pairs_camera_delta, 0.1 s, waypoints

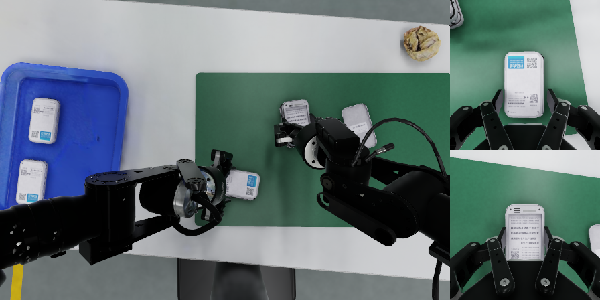R 164 -66 665, -5 -41 91, 99 -14 -1, 59. L 9 76 670, 34 6 94, -17 99 -1, 70. Camera 695, -1 -1 -100

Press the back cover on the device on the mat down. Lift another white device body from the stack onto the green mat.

R: position x=+0 y=+0 z=-2 rotation rx=-0.3 ry=-0.1 rz=+0.0 grip=-9 | L: position x=+5 y=+1 z=+3 rotation rx=+0.0 ry=+0.3 rz=+0.2 grip=+1
